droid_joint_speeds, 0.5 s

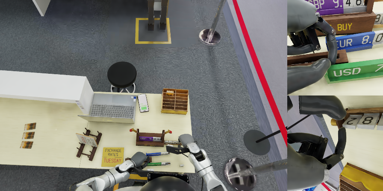R joints -21 -19 32 -80 63 32 12, 411 -189 70, 8 11 -99, 100 -7 7, 20, tips 66 97 113, 64 118 141, 46 91 76, 21 106 83, 1 113 79. L joints -21 10 -68 -62 -39 13 4, 266 24 45, -8 -45 -89, -94 34 -9, 0, tips 58 -117 75, 55 -127 120, 32 -104 59, 13 -114 66, -8 -116 61. Camera 71 36 1385, 47 3 -88, 6 -100 0

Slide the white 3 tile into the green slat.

[0.35, -0.21, -0.06, -0.33, -0.11, -0.10, -0.12, 0.75, 0.000, 0.000, 0.000, 0.000, 0.000, 0.000, 0.000, 0.000, 0.000, 0.000, 0.000, 0.000, 0.000, 0.000, 0.000, 0.00, 0.00, 0.00, 0.01, 0.00, 0.00, 0.00, 1.00, 0.000, 0.000, 0.000, 0.000, 0.000, 0.000, 0.000, 0.000, 0.000, 0.000, 0.000, 0.000, 0.000, 0.000, 0.000]
